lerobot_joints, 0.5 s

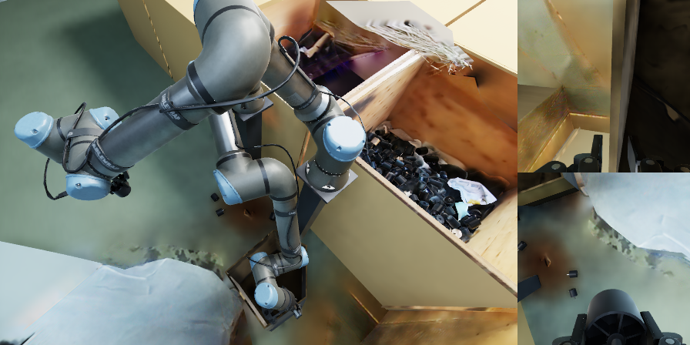R joints 67 -130 -78 -67 90 -100, -590 162 963, 6 -6 -100, -97 23 -7, 47. L joints 158 -190 -46 -20 116 76, -312 -494 482, 30 -34 -89, 14 94 -32, 25. Camera -449 -400 1674, 31 38 -87, 78 -63 0
{"right_j1.pos": 66.9, "right_j2.pos": -130.1, "right_j3.pos": -78.0, "right_j4.pos": -67.1, "right_j5.pos": 90.1, "right_j6.pos": -99.9, "right_grip.pos": 54, "left_j1.pos": 158.1, "left_j2.pos": -190.1, "left_j3.pos": -46.3, "left_j4.pos": -19.9, "left_j5.pos": 115.6, "left_j6.pos": 75.8, "left_grip.pos": 28}

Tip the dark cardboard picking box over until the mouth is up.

{"right_j1.pos": 66.9, "right_j2.pos": -130.1, "right_j3.pos": -78.0, "right_j4.pos": -67.1, "right_j5.pos": 90.1, "right_j6.pos": -99.9, "right_grip.pos": 8, "left_j1.pos": 156.4, "left_j2.pos": -179.2, "left_j3.pos": -61.5, "left_j4.pos": -16.8, "left_j5.pos": 115.7, "left_j6.pos": 74.0, "left_grip.pos": 90}
